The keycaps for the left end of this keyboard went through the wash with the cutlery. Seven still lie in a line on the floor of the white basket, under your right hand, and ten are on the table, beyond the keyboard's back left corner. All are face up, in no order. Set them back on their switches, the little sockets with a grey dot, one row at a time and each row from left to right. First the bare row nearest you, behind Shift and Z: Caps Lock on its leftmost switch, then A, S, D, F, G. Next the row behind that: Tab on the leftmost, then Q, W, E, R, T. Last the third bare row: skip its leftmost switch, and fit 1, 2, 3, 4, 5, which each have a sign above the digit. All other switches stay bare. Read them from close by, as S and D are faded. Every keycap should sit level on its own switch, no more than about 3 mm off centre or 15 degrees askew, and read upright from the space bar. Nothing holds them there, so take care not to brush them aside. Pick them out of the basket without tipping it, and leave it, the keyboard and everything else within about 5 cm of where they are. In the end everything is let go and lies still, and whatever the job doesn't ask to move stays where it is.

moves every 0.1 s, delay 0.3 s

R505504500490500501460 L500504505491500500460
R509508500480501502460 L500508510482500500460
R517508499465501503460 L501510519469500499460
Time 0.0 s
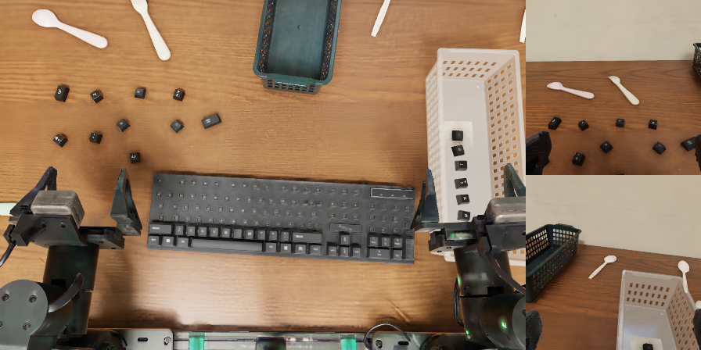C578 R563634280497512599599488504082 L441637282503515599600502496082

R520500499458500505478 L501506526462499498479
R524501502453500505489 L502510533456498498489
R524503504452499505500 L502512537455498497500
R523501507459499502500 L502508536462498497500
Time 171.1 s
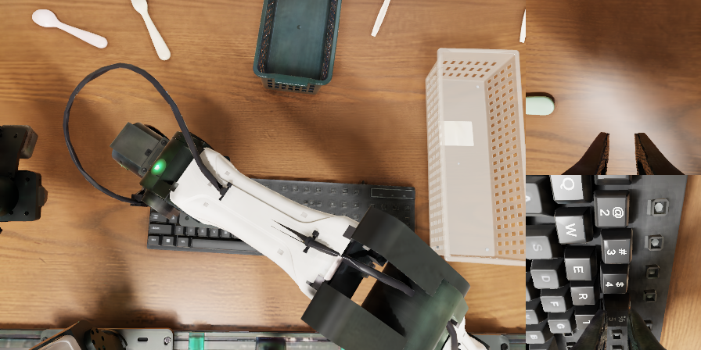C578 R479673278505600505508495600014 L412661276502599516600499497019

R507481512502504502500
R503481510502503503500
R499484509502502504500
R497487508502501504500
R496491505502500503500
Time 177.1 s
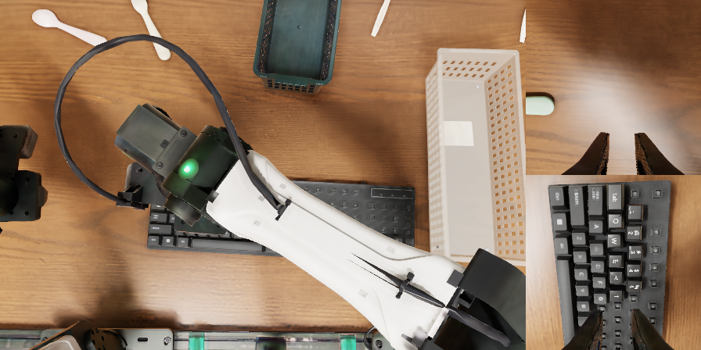C578 R475656273480598499507502600019 L412661276502599516600499497018

hold
hold
hold
hold
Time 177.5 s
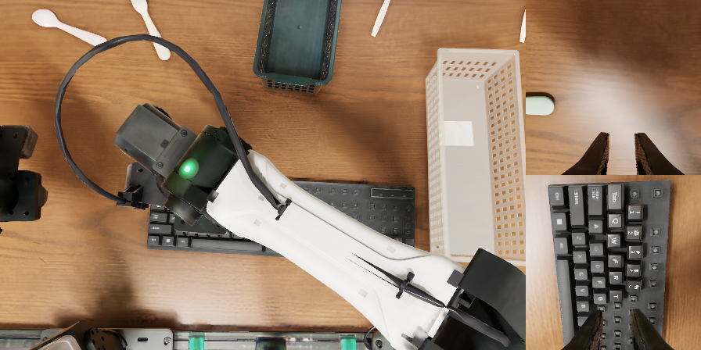C578 R475656273480598499507502600019 L412661276502599516600499497018

hold
hold
hold
hold
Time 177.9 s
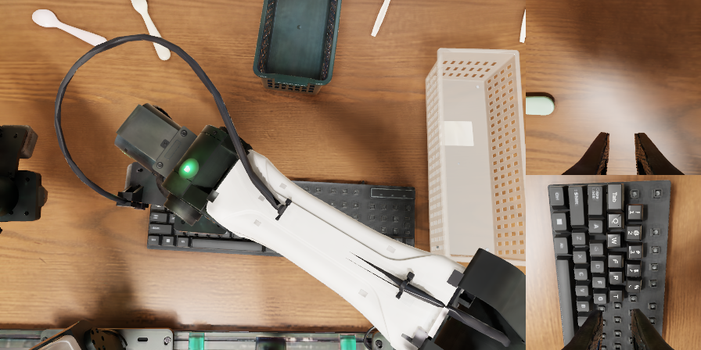C578 R475656273480598499507502600019 L412661276502599516600499497018

done
